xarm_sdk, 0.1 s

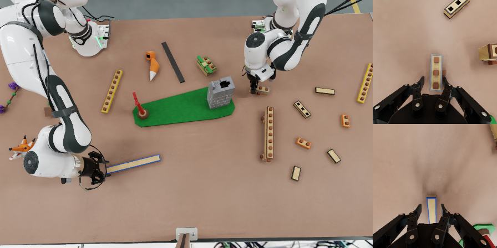R 707 -344 43, -8 32 -94, -98 -22 0, 58. L 298 378 18, 6 24 -97, 97 -23 0, 58. Camera 867 30 1046, -34 -1 -94, 2 100 -2
right.set_servo_cartesian([707.2, -343.7, 43.4, 179.8, 19.3, -77.3])
right.set_gripper_position(546)
left.set_servo_cartesian([297.8, 377.6, 18.1, 179.9, -14.5, 76.5])
left.set_gripper_position(550)

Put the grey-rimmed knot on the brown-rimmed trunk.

right.set_servo_cartesian([707.3, -343.8, 43.5, 179.8, 19.3, -77.3])
right.set_gripper_position(543)
left.set_servo_cartesian([304.2, 378.5, 19.0, 179.9, -15.0, 76.6])
left.set_gripper_position(544)
